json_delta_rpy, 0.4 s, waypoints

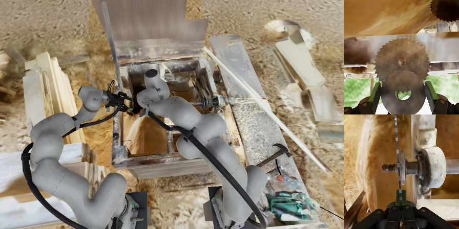R 625 84 98, 4 0 -100, 4 -100 0, 4. L 645 257 92, 4 -79 -61, 100 6 0, 77. Camera -89 15 1230, 49 -3 -87, -7 -100 -1

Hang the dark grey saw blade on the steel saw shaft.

{"right": {"position": {"x": -0.7, "y": -2.5, "z": -0.6}, "rotation": {"roll": 0.2, "pitch": 0.0, "yaw": 0.0}, "grip": 0.00}, "left": {"position": {"x": -0.1, "y": 0.0, "z": 0.0}, "grip": 0.42}}
